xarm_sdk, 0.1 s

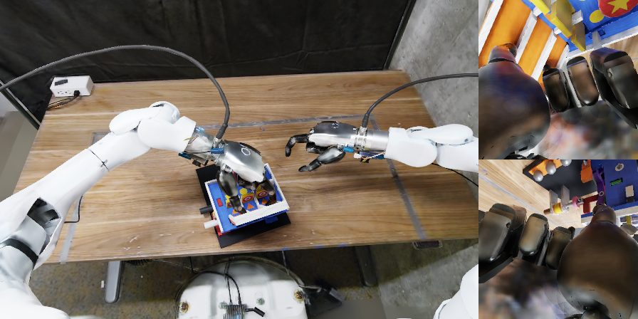R 466 -159 194, -15 62 -77, -80 -53 -27, 42, tips -21 -140 240, -20 -191 241, 3 -143 142, 23 -147 143, 40 -148 124. L 332 -28 219, -45 -11 -89, 25 -97 0, 46, tips -47 140 234, -48 197 234, -19 151 138, 1 153 133, 18 163 120. Camera 34 36 875, 55 -5 -83, -10 -100 0
right.set_servo_cartesian([466.2, -159.3, 193.7, -160.6, 35.2, -44.9])
right.set_gripper_position(376)
right.move_thumb(-21.1, -139.8, 240.3)
right.move_index(-19.6, -191.3, 241.4)
right.move_middle(2.9, -143.3, 141.8)
right.move_ring(22.9, -146.8, 142.8)
right.move_little(39.9, -148.3, 124.4)
left.set_servo_cartesian([331.5, -28.4, 219.1, -179.9, 27.4, 14.5])
left.set_gripper_position(414)
left.move_thumb(-47.1, 139.9, 233.6)
left.move_index(-47.5, 197.0, 233.8)
left.move_middle(-19.4, 150.6, 138.2)
left.move_ring(1.2, 152.5, 133.1)
left.move_little(17.9, 163.5, 120.4)

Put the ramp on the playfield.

right.set_servo_cartesian([466.3, -159.3, 193.7, -160.5, 35.2, -44.8])
right.set_gripper_position(399)
right.move_thumb(-21.0, -140.0, 240.3)
right.move_index(-19.5, -190.9, 241.3)
right.move_middle(2.8, -143.4, 141.7)
right.move_ring(22.9, -146.8, 142.9)
left.set_servo_cartesian([321.7, -29.5, 216.0, -180.1, 19.1, 14.9])
left.set_gripper_position(0)
left.move_thumb(-47.3, 139.3, 233.7)
left.move_index(-47.6, 197.1, 233.8)
left.move_middle(-19.3, 150.6, 138.4)
